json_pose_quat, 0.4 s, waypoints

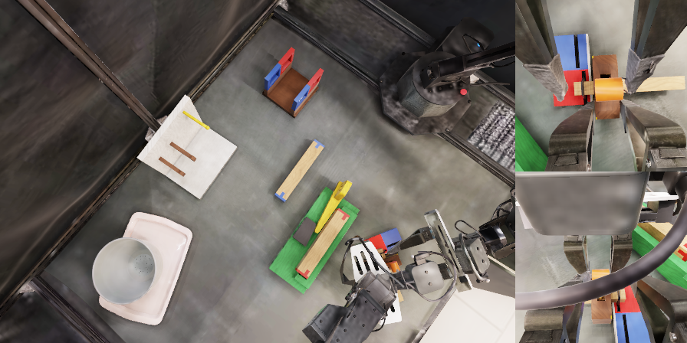R -157 -98 83, 45 78 -44, 87 -50 2, 36. L -149 -68 30, -23 -39 -89, -85 53 -1, 24. Camera 97 35 766, 12 -14 -98, -77 -64 0
{"right": {"position": [-0.157, -0.098, 0.083], "rotation": [0.261, -0.731, -0.429, -0.463], "gripper": 0.036}, "left": {"position": [-0.149, -0.068, 0.030], "rotation": [0.201, 0.472, -0.850, 0.118], "gripper": 0.024}}

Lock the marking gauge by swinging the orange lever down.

{"right": {"position": [-0.156, -0.093, 0.082], "rotation": [0.265, -0.733, -0.424, -0.461]}, "left": {"position": [-0.142, -0.072, 0.030], "rotation": [0.200, 0.474, -0.849, 0.121], "gripper": 0.000}}
